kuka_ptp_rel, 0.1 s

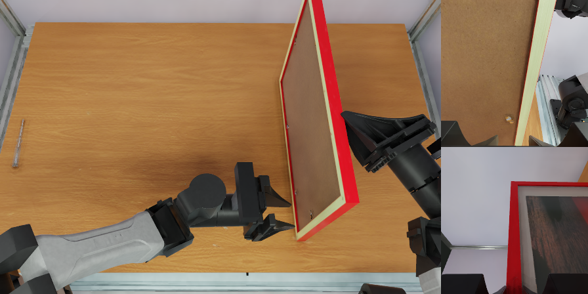R joints -7 46 37 9 -36 90, 289 -205 329, 88 48 0, 1 -1 -100, 18. L joints -59 94 47 38 27 0, 173 -132 160, 6 -99 -15, -99 -7 8, 40. Camera 18 5 843, 40 -1 -92, 0 -100 2

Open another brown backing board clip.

R: PTP_REL {A1 -0.01, A2 -0.05, A3 -0.02, A4 -0.04, A5 -0.01, A6 0.00}
R: GRIP(0.0)
L: PTP_REL {A1 0.69, A2 0.42, A3 1.92, A4 -1.16, A5 0.80, A6 -3.74}
